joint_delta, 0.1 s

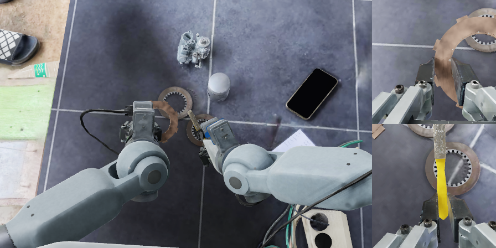R joints -11 59 -82 89 90 -11 36, 401 -40 72, 39 24 -89, 54 -84 0, 11. L joints 51 -63 26 -96 -70 24 -68, 434 126 128, 56 15 -82, 8 -99 -13, 18. Camera 105 -7 1187, 30 2 -96, 6 -100 0

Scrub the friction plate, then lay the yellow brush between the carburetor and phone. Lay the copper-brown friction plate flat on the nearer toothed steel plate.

R498469529513529486514494 L487478489532487499501482
